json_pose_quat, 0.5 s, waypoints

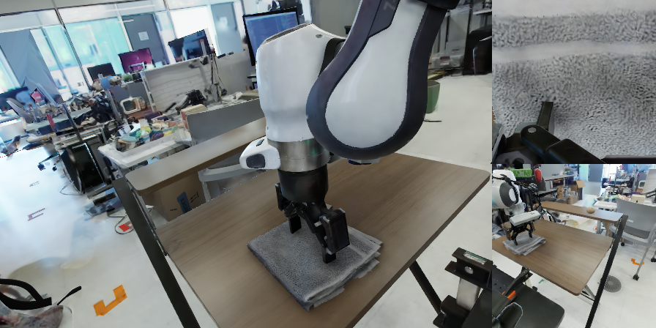R 556 171 15, 1 0 -100, -99 16 -1, 88. Camera 274 425 361, 79 -45 -40, -56 -80 -21
{"arm": {"position": [0.556, 0.171, 0.015], "rotation": [0.003, -0.649, 0.760, -0.004], "gripper": 0.088}}

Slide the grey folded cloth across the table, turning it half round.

{"arm": {"position": [0.544, 0.024, 0.014], "rotation": [-0.002, -0.658, 0.753, 0.000], "gripper": 0.089}}
